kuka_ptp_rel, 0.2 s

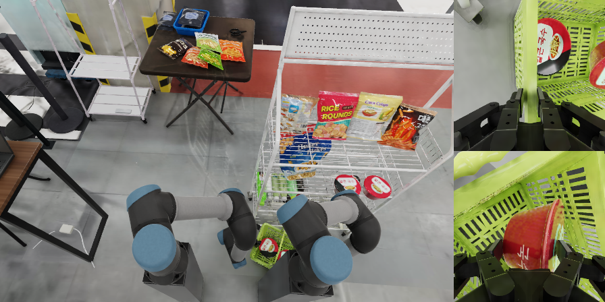R joints -242 36 68 -165 -94 83, 205 -387 162, -29 39 -87, -52 70 49, 69. L joints -244 40 53 -198 -106 -43, 256 -134 188, -15 -35 -93, -36 -85 38, 17. Camera -165 48 1849, 56 2 -83, 6 -100 2

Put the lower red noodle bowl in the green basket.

R: PTP_REL {A1 -0.06, A2 0.33, A3 -0.46, A4 0.04, A5 0.02, A6 0.01}
R: GRIP(28.5)
L: GRIP(0.2)
